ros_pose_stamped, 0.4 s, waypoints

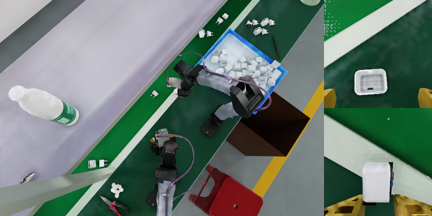R 256 -229 42, 17 14 -98, 52 -86 -3, 23. L 170 41 66, 57 -44 -69, -61 -79 0, 74. Camera 108 115 1001, 17 -20 -96, -77 -63 0
right_pose: {position: {x: 0.2560, y: -0.2289, z: 0.0423}, orientation: {x: -0.958, y: -0.265, z: -0.102, w: 0.046}}
right_gripper: {position: 0.0234}
left_pose: {position: {x: 0.1698, y: 0.0413, z: 0.0661}, orientation: {x: 0.871, y: -0.296, z: 0.371, w: 0.127}}
left_gripper: {position: 0.0737}

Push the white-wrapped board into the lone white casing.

right_pose: {position: {x: 0.2568, y: -0.2290, z: 0.0430}, orientation: {x: -0.958, y: -0.265, z: -0.103, w: 0.045}}
right_gripper: {position: 0.0174}
left_pose: {position: {x: 0.1598, y: 0.0572, z: 0.0500}, orientation: {x: 0.886, y: -0.269, z: 0.363, w: 0.107}}
left_gripper: {position: 0.0742}
